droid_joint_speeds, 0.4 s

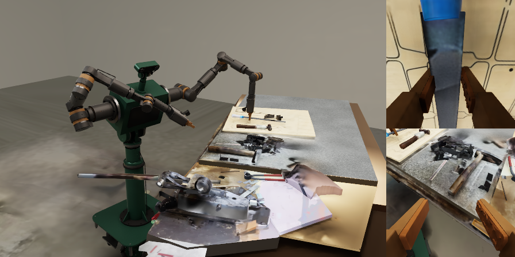R joints 54 77 137 94 -32 4 -25, 551 8 166, 40 71 -59, 87 -49 -1, 45. L joints -102 35 100 -93 54 -70 -28, 499 625 47, -1 -1 -100, -53 85 -1, 22. Base. Camera 1771 -1211 774, -66 67 -34, 71 70 0

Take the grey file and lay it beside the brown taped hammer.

[0.00, 0.00, 0.00, 0.00, 0.00, 0.00, 0.00, 0.37, 0.01, -0.05, 0.04, -0.03, 0.07, 0.09, 0.00, 0.43, 0.000, 0.000, 0.002]
